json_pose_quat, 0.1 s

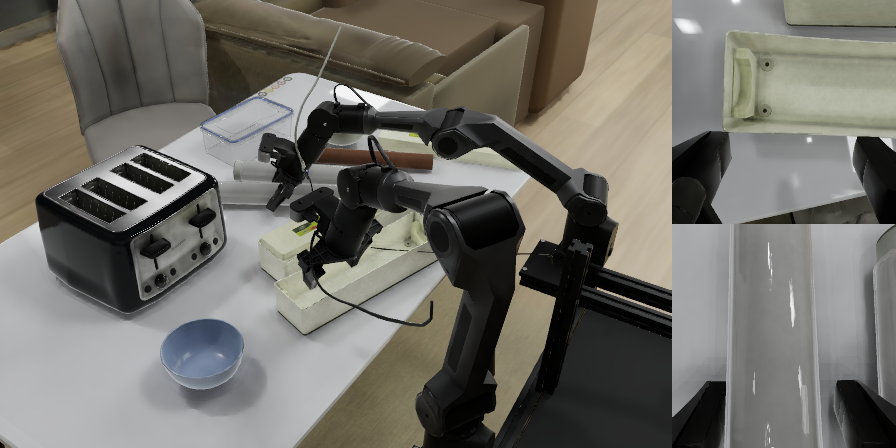R 597 -101 19, 44 25 -86, 49 -87 0, 58. L 294 144 125, 33 -10 -94, -29 -96 0, 71. Camera -233 948 939, 43 -67 -60, -84 -54 0
{"right": {"position": [0.597, -0.101, 0.019], "rotation": [0.066, -0.934, -0.245, -0.253], "gripper": 0.058}, "left": {"position": [0.294, 0.144, 0.125], "rotation": [0.024, 0.974, -0.144, 0.175], "gripper": 0.071}}

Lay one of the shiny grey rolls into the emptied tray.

{"right": {"position": [0.599, -0.097, 0.029], "rotation": [0.073, -0.931, -0.242, -0.262]}, "left": {"rotation": [0.025, 0.974, -0.144, 0.175], "gripper": 0.070}}
